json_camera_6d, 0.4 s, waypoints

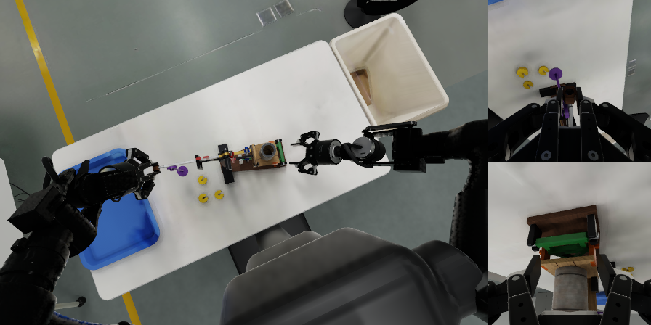R 170 -29 845, -60 2 80, -9 99 -9, 62. L -254 18 686, 20 -16 97, -15 -98 -13, 22. Camera 926, 0 -12 -99
{"right": {"position": [0.170, -0.029, 0.845], "rotation": [0.794, 0.126, 0.595, -0.090, 0.992, -0.089], "gripper": 0.062}, "left": {"position": [-0.254, 0.018, 0.686], "rotation": [-0.968, 0.117, 0.223, -0.148, -0.980, -0.129], "gripper": 0.022}}

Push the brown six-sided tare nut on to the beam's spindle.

{"right": {"position": [0.170, -0.029, 0.845], "rotation": [0.794, 0.126, 0.595, -0.091, 0.992, -0.089], "gripper": 0.063}, "left": {"position": [-0.250, 0.015, 0.684], "rotation": [-0.968, 0.113, 0.223, -0.145, -0.980, -0.135], "gripper": 0.000}}
